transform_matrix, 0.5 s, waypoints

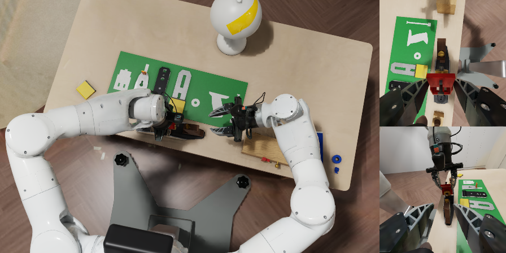R 437 -105 204, -20 84 -50, 98 16 -13, 49. L 422 42 135, 6 -21 -98, -100 -7 -4, 44. Camera 163 -93 1413, 20 5 -98, 20 -98 -1
right matrix: 0.035 0.979 -0.203 0.437 0.514 0.157 0.843 -0.105 0.857 -0.134 -0.498 0.204; gripper: 0.049
left matrix: 0.058 -0.997 0.057 0.422 -0.975 -0.069 -0.212 0.042 0.215 -0.043 -0.976 0.135; gripper: 0.044

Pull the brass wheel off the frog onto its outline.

right matrix: -0.177 0.916 -0.361 0.431 0.391 0.402 0.828 -0.021 0.903 0.006 -0.429 0.203; gripper: 0.050
left matrix: 0.164 -0.966 0.198 0.411 -0.827 -0.244 -0.507 0.044 0.538 -0.081 -0.839 0.161; gripper: 0.032
